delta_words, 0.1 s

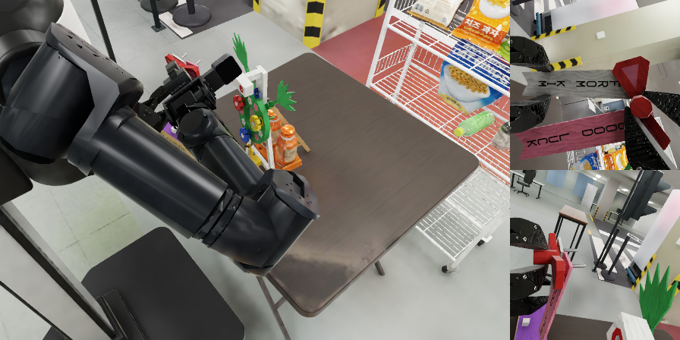R -192 614 805, -26 35 90, 52 84 -17, 21. L -212 730 869, 55 -1 83, 81 23 -54, 37. Camera 820, 0 78 63, 100 0 0

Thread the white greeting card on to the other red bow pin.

R right 0 close 21 L left 1 tipaway 0 open 12
